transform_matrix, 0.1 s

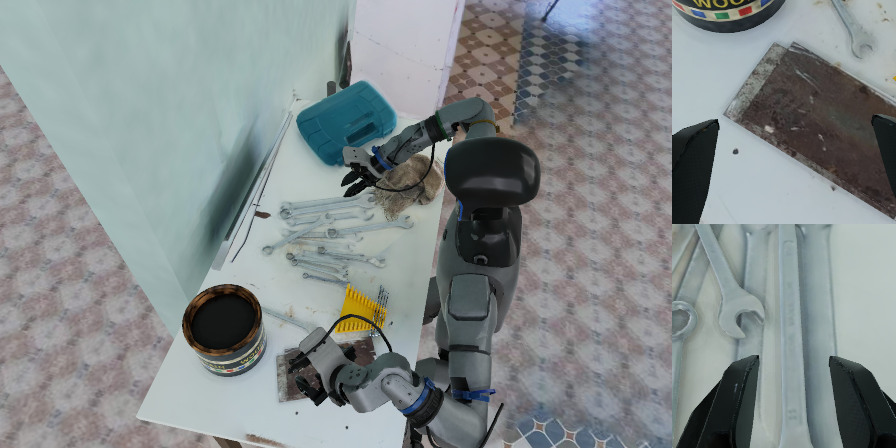R 298 -239 68, 67 30 -68, 39 -92 -1, 33. L 239 254 147, 58 -38 -72, -55 -84 0, 70. Camera 121 562 980, 15 -59 -79, -97 -24 0
right matrix: 0.632 0.391 0.669 0.298 0.257 -0.920 0.295 -0.239 0.731 -0.015 -0.682 0.068; gripper: 0.033
left matrix: 0.601 -0.550 0.580 0.239 -0.397 -0.835 -0.381 0.254 0.694 -0.001 -0.720 0.147; gripper: 0.070

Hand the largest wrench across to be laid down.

right matrix: 0.641 0.391 0.661 0.297 0.267 -0.920 0.285 -0.239 0.720 -0.006 -0.694 0.058; gripper: 0.032
left matrix: 0.632 -0.565 0.530 0.251 -0.437 -0.825 -0.359 0.254 0.641 -0.004 -0.768 0.138
